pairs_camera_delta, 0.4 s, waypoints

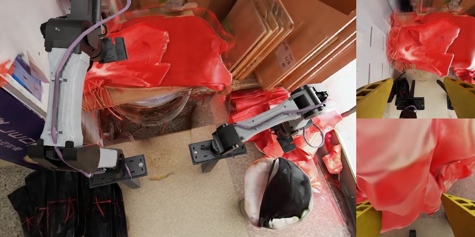R 508 104 1188, 22 36 91, 36 83 -42, 94. L -223 -185 701, -11 -10 99, 98 -19 9, 94. Camera 1313, 0 -38 -93

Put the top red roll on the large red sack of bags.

R: position x=+6 y=-1 z=+7 rotation rx=+1.7 ry=+0.3 rz=-1.9 grip=+1 | L: position x=+0 y=+0 z=+0
